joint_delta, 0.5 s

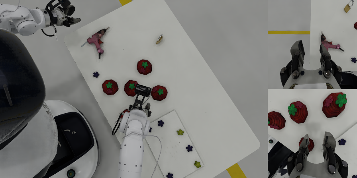R joints -44 -53 32 -102 -47 12 64, 401 -90 69, 32 28 -90, 66 -75 0, 45. L joints 127 -30 -104 -117 29 15 -6, 356 434 152, 82 2 -58, 2 -100 0, 55. Camera 306 -177 1107, 10 17 -98, 86 -52 0

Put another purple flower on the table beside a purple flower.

R485557540558540446443501 L500500500500500500500501
